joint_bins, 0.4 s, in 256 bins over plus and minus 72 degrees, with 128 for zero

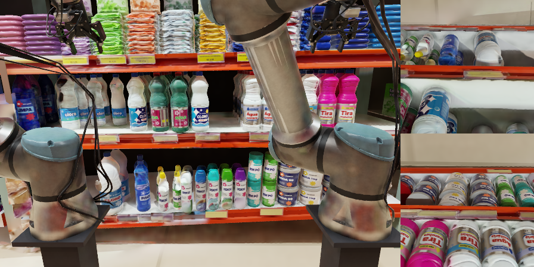R joints 45 -127 111 -95 -71 -41, 371 -409 316, 47 -1 -88, 0 100 -2, 87. L joints 72 -127 111 -103 -82 -16, 374 409 329, 50 -1 -87, -1 100 -2, 87. Camera -566 -7 270, 97 3 -24, 3 -100 -2

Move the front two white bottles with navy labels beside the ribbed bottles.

144 122 141 108 131 141 220 128 128 128 128 128 128 254
